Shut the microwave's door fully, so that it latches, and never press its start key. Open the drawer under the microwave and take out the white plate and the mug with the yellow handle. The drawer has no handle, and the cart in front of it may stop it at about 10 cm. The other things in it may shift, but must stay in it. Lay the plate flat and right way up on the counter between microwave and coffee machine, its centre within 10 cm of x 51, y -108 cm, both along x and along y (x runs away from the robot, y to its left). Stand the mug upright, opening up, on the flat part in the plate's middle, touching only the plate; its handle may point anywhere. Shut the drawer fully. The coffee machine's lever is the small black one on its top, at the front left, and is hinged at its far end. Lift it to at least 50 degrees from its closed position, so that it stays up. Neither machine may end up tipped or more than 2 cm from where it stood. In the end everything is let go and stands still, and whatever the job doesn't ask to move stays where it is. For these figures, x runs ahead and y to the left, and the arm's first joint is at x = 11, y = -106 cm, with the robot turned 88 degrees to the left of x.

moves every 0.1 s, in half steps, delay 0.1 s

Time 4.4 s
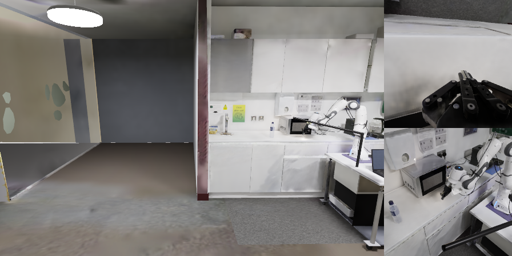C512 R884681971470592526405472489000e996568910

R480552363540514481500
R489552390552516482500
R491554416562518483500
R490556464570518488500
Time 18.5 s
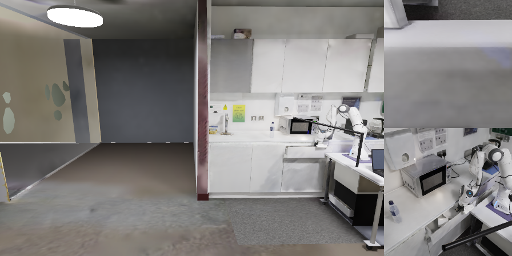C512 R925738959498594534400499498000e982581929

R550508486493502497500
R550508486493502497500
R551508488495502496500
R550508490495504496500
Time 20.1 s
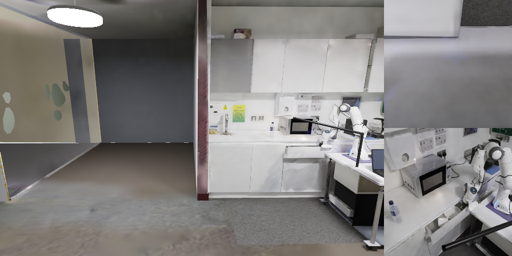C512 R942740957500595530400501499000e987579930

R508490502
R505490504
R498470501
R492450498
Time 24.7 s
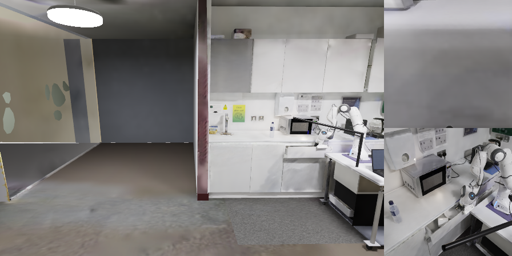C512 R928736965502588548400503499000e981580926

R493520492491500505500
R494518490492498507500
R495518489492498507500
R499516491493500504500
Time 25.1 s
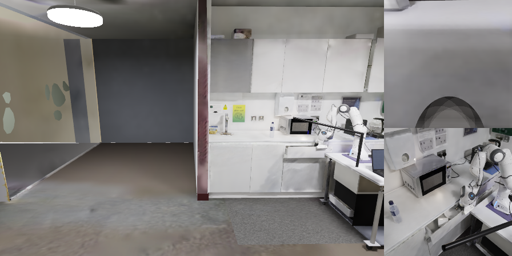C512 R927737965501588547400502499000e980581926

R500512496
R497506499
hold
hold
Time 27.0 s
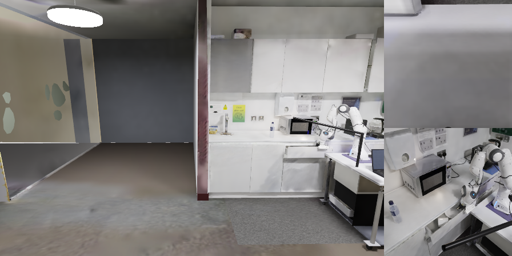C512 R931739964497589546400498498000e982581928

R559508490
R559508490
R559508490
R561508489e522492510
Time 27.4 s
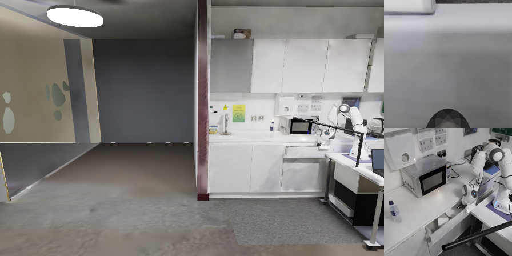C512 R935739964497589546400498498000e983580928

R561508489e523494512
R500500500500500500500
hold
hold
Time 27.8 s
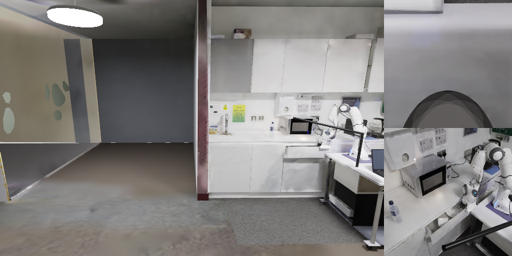C512 R936738964496589545400497498000e984579928

hold
hold
Re490500492
R503500505e490500492
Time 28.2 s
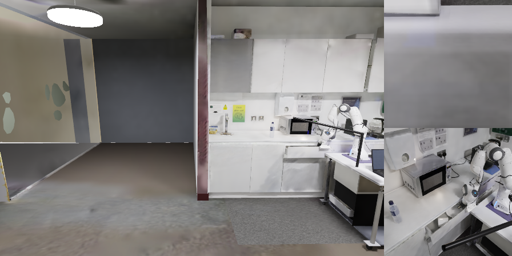C512 R935738964496589545400497497000e985580929

R503500505
hold
hold
hold
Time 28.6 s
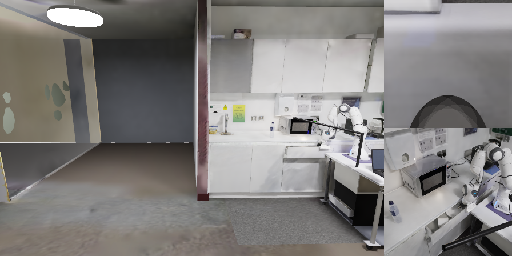C512 R936739964497589546400498498000e984580928

hold
hold
hold
hold
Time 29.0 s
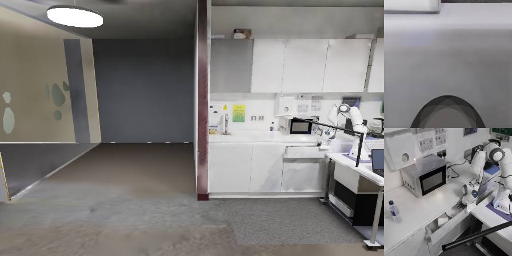C512 R936739965497589546400498498000e983580928

hold
R505502497
R509504495500502496500
R512504493
R515506491500502493500
R518506491
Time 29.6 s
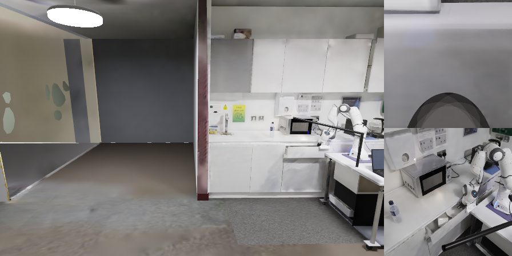C512 R936739965498589546400499498000e983580928

R523506491
R527506491
R533506492
R535506493
R540506492e515496510
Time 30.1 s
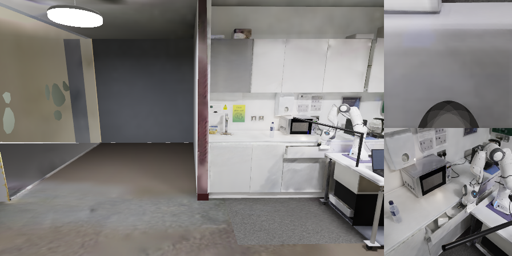C512 R936739965499589546400500498000e983580927

R541506491e518496510
R541508491
R541508491
R541508491
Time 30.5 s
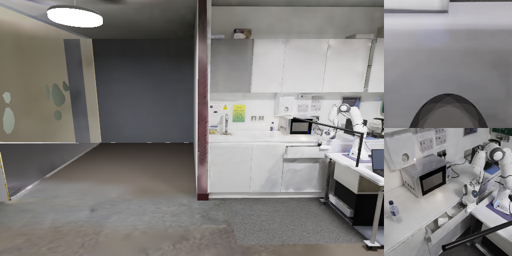C512 R938739965500589546400501498000e984579928

R540508489
R540508489
R537508487
R532508487
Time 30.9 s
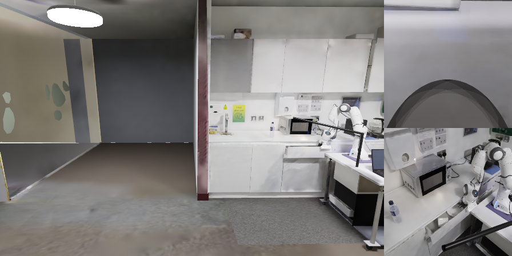C512 R940738965500588547400501497000e985579928

R529508487
R528508488
R521492485
R515476479
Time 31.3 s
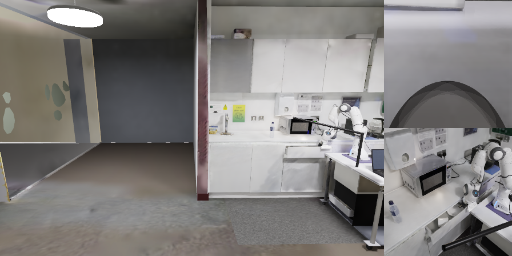C512 R941738965500588547400502497000e986578928

R492460472497498495540
R464444468495492489540e527468460
R424436467494484483540
R399436468494476475532
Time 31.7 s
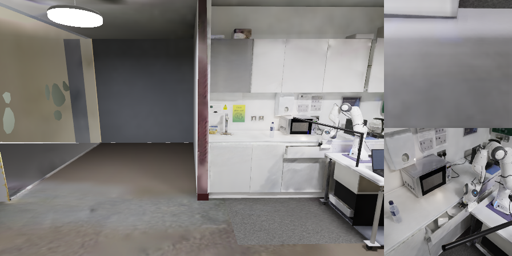C512 R939735962504590544400506497017e986577925

R384442475494472471523
R377452479492470467513
R374458478492470467500
R373468479491470466500
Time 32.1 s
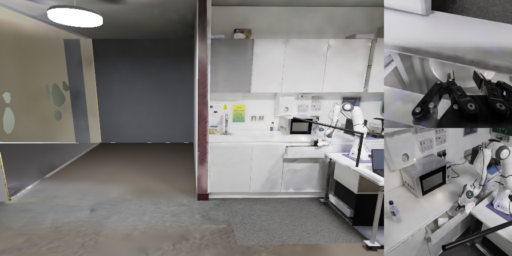C512 R922726958511590542403520484045e985576921

R391480482491474470500
R407490486492480475500
R439502492492488484500
R465506500497494490500
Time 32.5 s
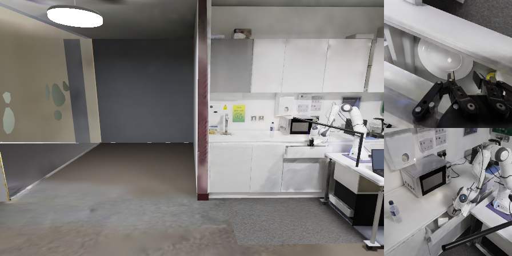C512 R908721954519590540410532470044e979579921

R483506503
R490502503
R492498502
R492494502
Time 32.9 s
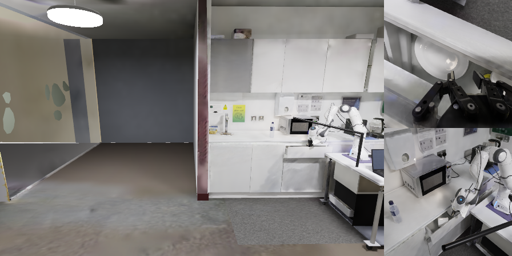C512 R905723954521590539412534468044e977581923

R494496501
R496498500
hold
hold
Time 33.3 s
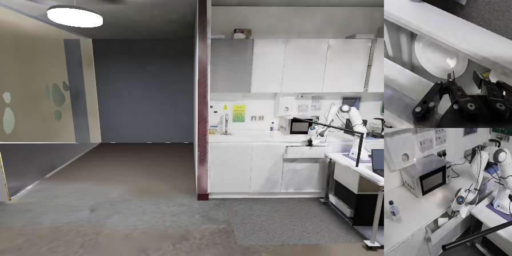C512 R904722954521589540412535468044e977581923

hold
hold
hold
hold
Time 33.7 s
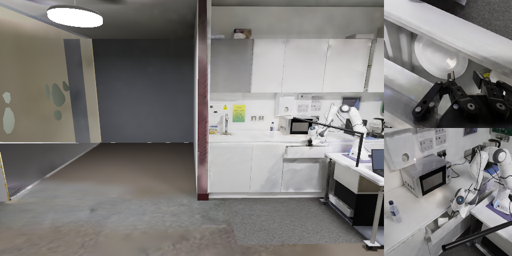C512 R905722955521589539412535469044e977582924

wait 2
R497514507500498500500
R495530515499494498500
R496548521
R498562527
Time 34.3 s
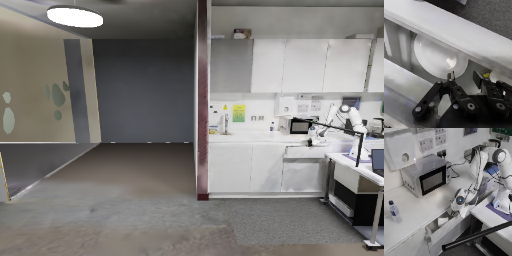C512 R904724955521589540412535467044e976583925

R502568529
R500568528
R499562522
R498554515
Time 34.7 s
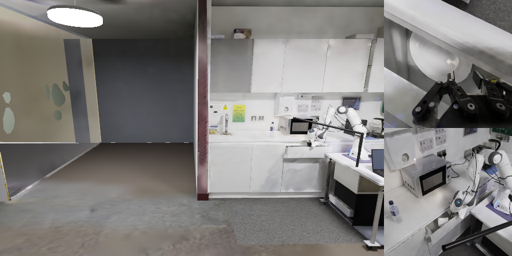C512 R906732959523589540414538466044e973588929

R496542509
R495534503
R497530502
R496530500
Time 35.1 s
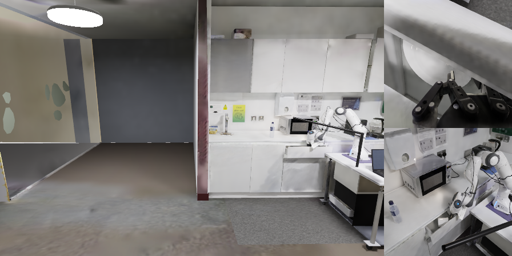C512 R907738961523589539414537466044e971591932

R496522500
R493516500
R495514499
R495514499
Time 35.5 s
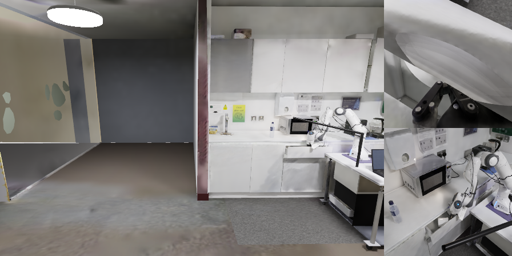C512 R907739961523589540414537466044e970592932

R495514499
R496514500
R497512499
R501510502
R503510501
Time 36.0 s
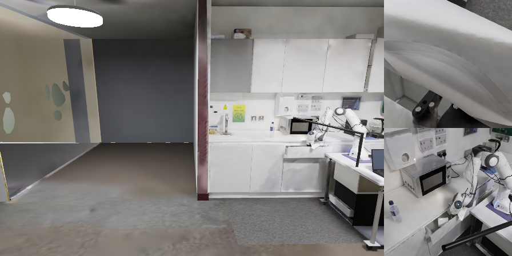C512 R906740961521589540413536466044e970592932

R503510501
R503508501
R504508500
R504508500
R504508500
R504508500
R504508500
R504508500
R504508500497498499460
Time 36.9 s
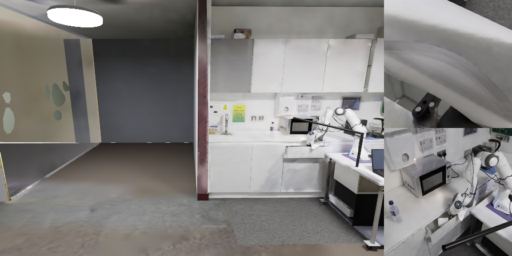C512 R906740961521589540413536466044e970592932

R504508500497498499460
R504508500497498499460
R504508500497498499469
R505508501497498499479
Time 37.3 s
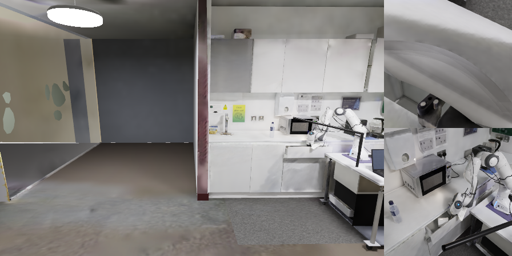C512 R906740961521589540413535466020e970592932

R505508501497500499480
R505508501497500499480
R505508501497500499480
R505508501
R505508501
R505508501
R504508500
R505496501501502502490
R507484500505506504490
R509470499509508506490
R508456498511512507490
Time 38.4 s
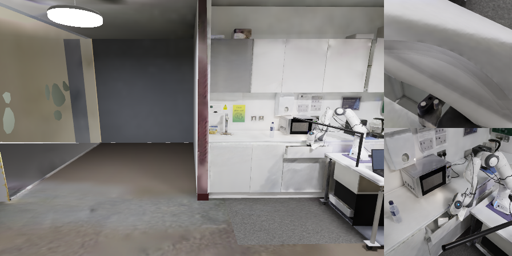C512 R906740961521589540412535467020e970592931

R510444494512510509490
R513432490512510509490
R516426483512506509490
R517422478511504507490
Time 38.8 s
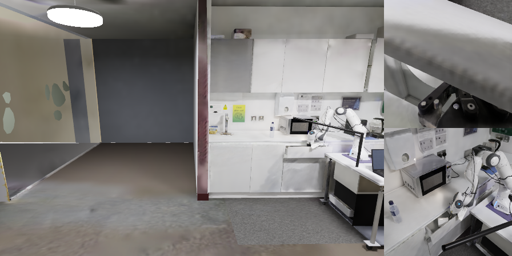C512 R905736961519588543410533473018e971590929

R518422472510500505483
R520422467508498505484
R523424465504494502485
R526426466503490501486
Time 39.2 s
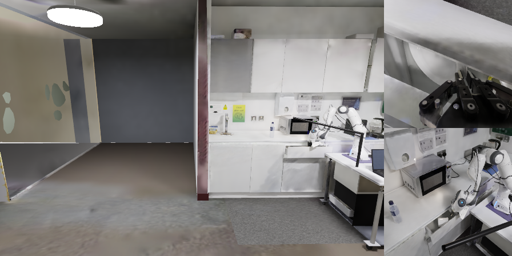C512 R906729959517587546409531474013e974584925

R530430465499484498488
R533434466495476496488
R539438467492466491490
R543440471490460487490
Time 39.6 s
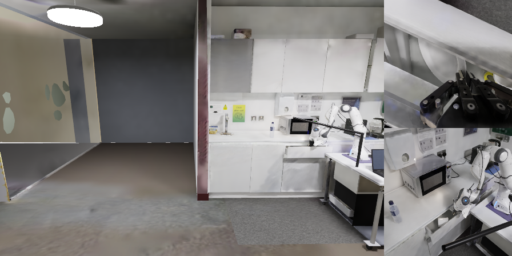C512 R907723956513587547411532466010e979579921

R546444472491452485490
R547446474491448485491
R549450477492446484491
R549452480493446481492
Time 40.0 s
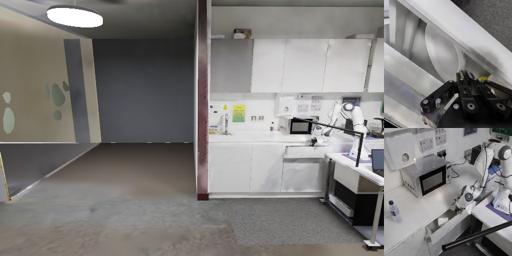C512 R910718952508589545424535446008e984575917

R548454483495444480492
R546458484495444480492
R545458485496442479493
R546458486497442480493
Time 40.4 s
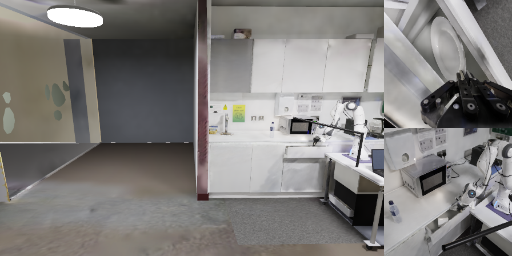C512 R914716950505590543445538426007e989571914

R543456486499438479493
R543452486498436478493
R542436481499440479493
R541422475499444482494
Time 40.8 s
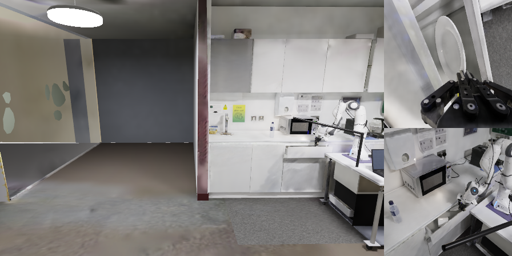C512 R918713948501591541474540412006e994568909

R539390464500462488494
R541364456500476493494
R540342450502486496494
R545332447504492500494
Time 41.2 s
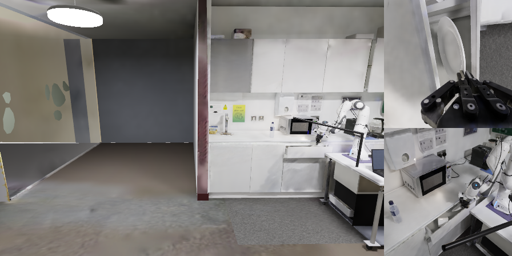C512 R920703942499594534492534406006e999564897

R549330447504494500494
R553334444502496499494
R554338446
R554344446496500498494
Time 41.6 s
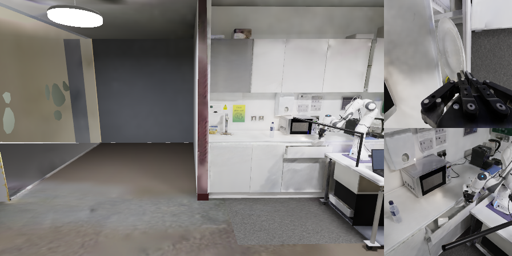C512 R922681934499594534494534406006e999563880

R573348470498512497494
R592350493498522497494e619546423
R622366531500536496494e603552419
R641380559502544496494
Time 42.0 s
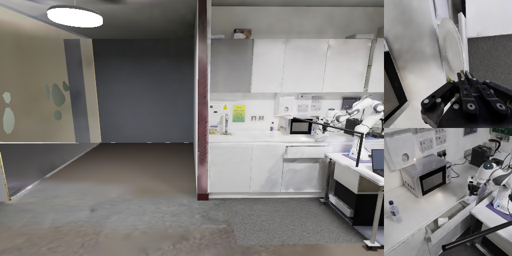C512 R930661930502594533487533406006e999567872

R655406581504550495494
R659426593504552495494
R660452602506550494494
R660472609508548493494
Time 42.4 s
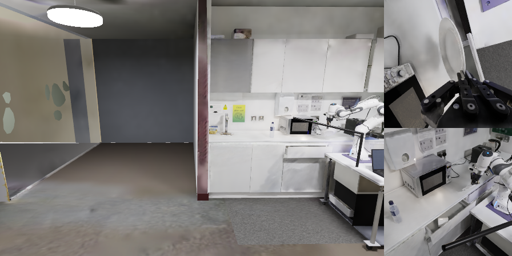C512 R950648943511594532465533413005e999572863

R659494612508546493494
R656508611506546491494
R652514611506544491494
R646516613508542493494
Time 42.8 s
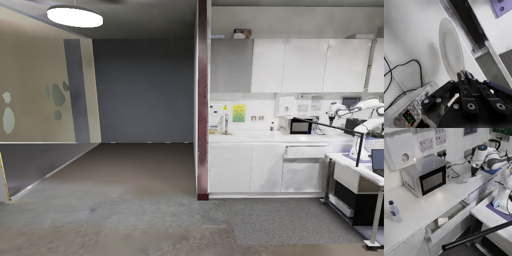C512 R972647961521593529446536424005e999573859

R639518617509542495494
R635520619507542496494
R630520618506542494494
R626516618506540494494
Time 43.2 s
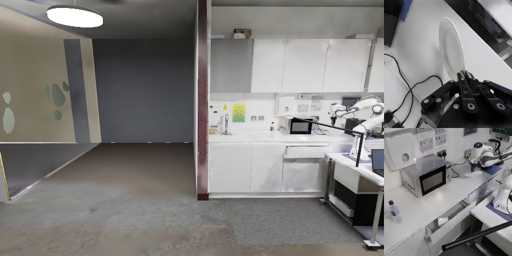C512 R991650976528592527434539436005e999571859

R599508601506532494494
R576502583504526495494
R541496552502516496494
R519488531502508496494
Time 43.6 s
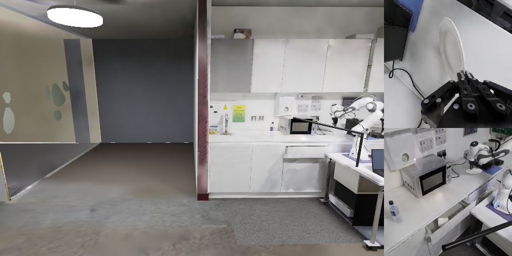C512 R999655992534591522423541451005e999566868

R505484516502504496494
R502482508
R502482503
R504482502
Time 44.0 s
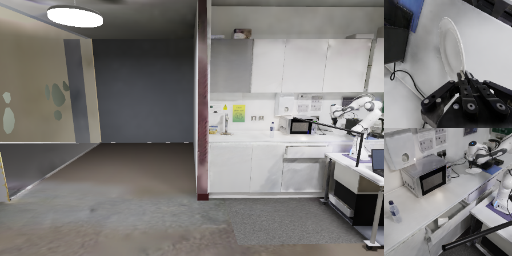C512 R999655995535591521422541452005e999565872

R504484500
R505488497
R504492495
R505496492
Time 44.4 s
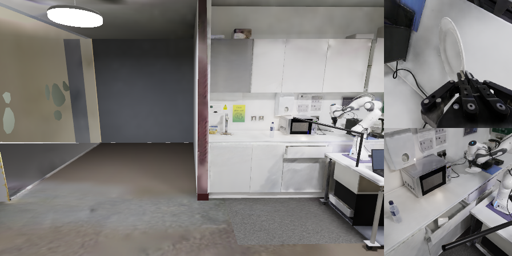C512 R999653996536591523423542453005e999565872

R505496492
R503498493
R501498495
hold
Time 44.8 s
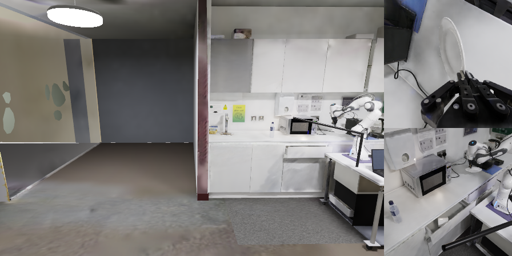C512 R999653995537590522423543453005e999565871

hold
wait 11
R498514501507496503494
R498526501510494505494
R498536504515492510494
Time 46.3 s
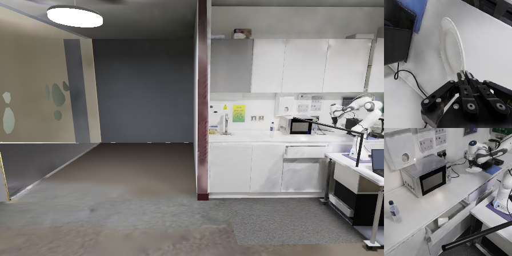C512 R999653995537590522423543453005e999565871

R499542503519490512494
R497542499520492509494
R492542495519494507494
R483540492515496502494
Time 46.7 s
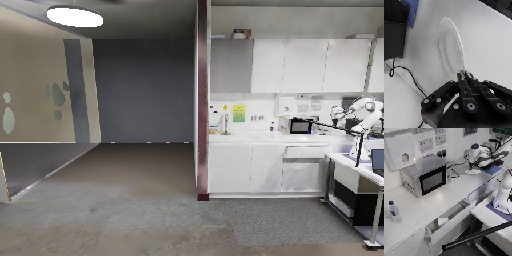C512 R999660995533590529424543452005e999566868

R477538488513498499494
R469542488513500494494
R466546486512500493494
R464556487512500493494
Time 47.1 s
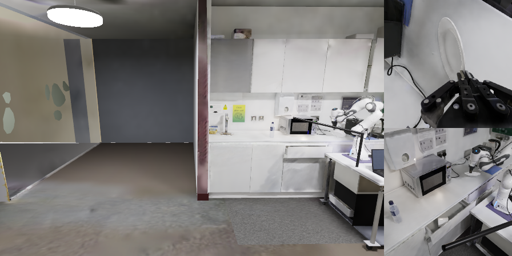C512 R999665992535587534425548454005e999567867

R464568487510500494494
R465576489509500492494
R465584489508500493494
R468586489504500495494
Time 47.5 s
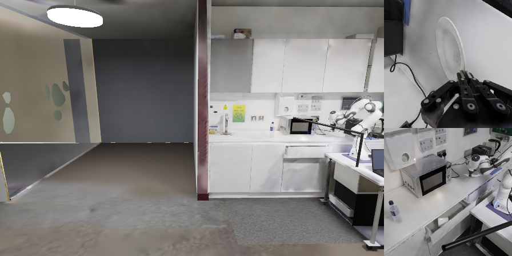C512 R999671989541582540430557457006e999566868

R470586490503502498494
R477578493502502499493
R481572495500502500493
R485570495498502501493
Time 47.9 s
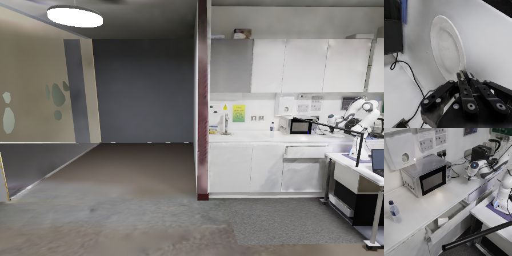C512 R999678988546577544434563459007e999564873

R490570495498502504493
R490570495498502504493
R491568494498502504492
R491560494496502505492
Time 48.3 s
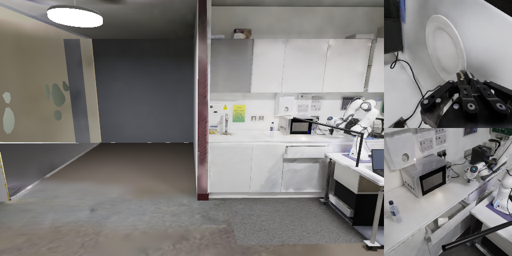C512 R997683988548574547436566461008e999564877

R494550494494504506492
R495542496492504507492
R496538498494504509492
R496536498494502509516
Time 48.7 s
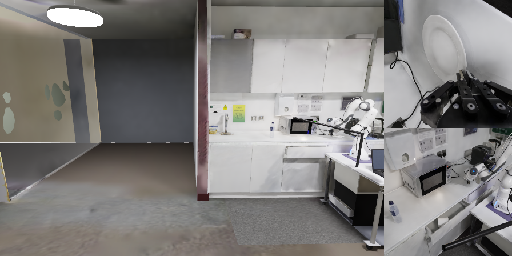C512 R997685987549573547437567462008e999563880

R496536498492502507516
R496532498492502507515
R497518499495502503506
R495500503
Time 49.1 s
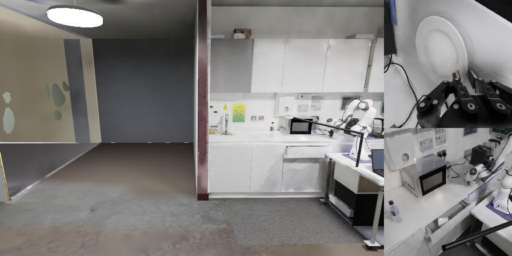C512 R997690987547576544434564460024e999563883

R495492503
R497492502
R497492499
R497492499
R497492499
R497492499
R497492499
R499494498
R501494497
